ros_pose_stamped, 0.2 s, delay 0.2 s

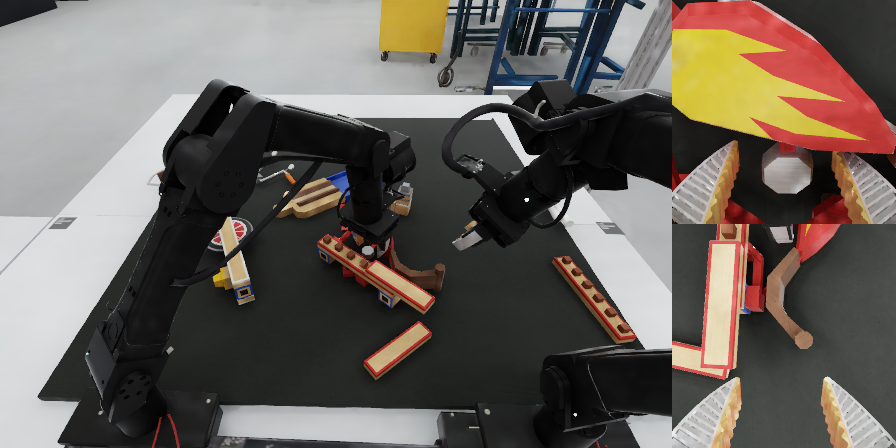R 219 -184 192, 30 37 -88, 79 -62 1, 40. L 336 -42 52, 10 -10 -99, -64 -77 1, 48. Camera -195 -3 566, 75 4 -66, 4 -100 -1
right_pose: {position: {x: 0.2194, y: -0.1841, z: 0.1921}, orientation: {x: -0.871, y: -0.426, z: -0.220, w: 0.103}}
right_gripper: {position: 0.0398}
left_pose: {position: {x: 0.3363, y: -0.0417, z: 0.0520}, orientation: {x: 0.937, y: -0.341, z: 0.063, w: 0.028}}
left_gripper: {position: 0.0475}

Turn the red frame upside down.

right_pose: {position: {x: 0.2201, y: -0.1831, z: 0.1925}, orientation: {x: -0.870, y: -0.427, z: -0.224, w: 0.105}}
right_gripper: {position: 0.0391}
left_pose: {position: {x: 0.3305, y: -0.0372, z: 0.0376}, orientation: {x: 0.937, y: -0.345, z: 0.052, w: 0.021}}
